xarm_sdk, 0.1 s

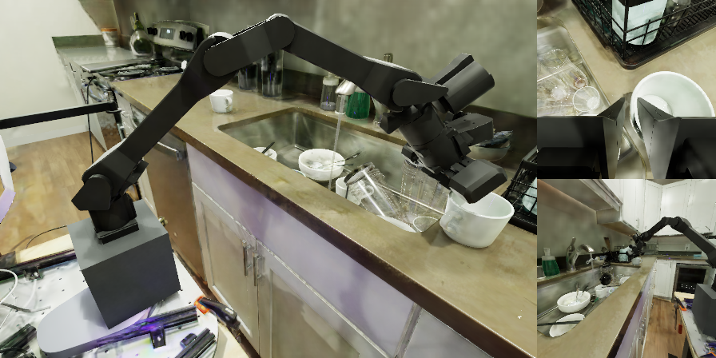R 501 -375 67, 53 -42 -74, -55 -83 8, 13. Camera -41 -500 345, 54 67 -50, 78 -63 0
arm.set_servo_cartesian([501.3, -375.1, 67.3, 173.8, -41.9, -29.1])
arm.set_gripper_position(131)

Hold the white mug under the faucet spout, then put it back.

arm.set_servo_cartesian([501.3, -375.2, 67.4, 173.9, -41.9, -29.1])
arm.set_gripper_position(0)
